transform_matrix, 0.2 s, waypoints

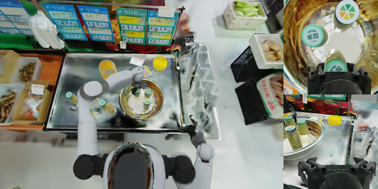R 307 -340 192, 80 22 -55, 27 -96 0, 102. L 549 17 127, 1 0 -100, -79 62 -1, 62. Camera 43 -29 1297, 38 0 -92, 2 -100 0
right matrix: 0.529 0.270 0.805 0.307 0.149 -0.963 0.224 -0.340 0.836 0.001 -0.549 0.192; gripper: 0.102
left matrix: -0.618 -0.786 0.007 0.549 -0.786 0.618 0.000 0.017 -0.005 -0.005 -1.000 0.127; gripper: 0.062

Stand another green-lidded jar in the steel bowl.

left matrix: -0.614 -0.789 0.005 0.548 -0.789 0.614 0.001 0.017 -0.004 -0.004 -1.000 0.116; gripper: 0.080
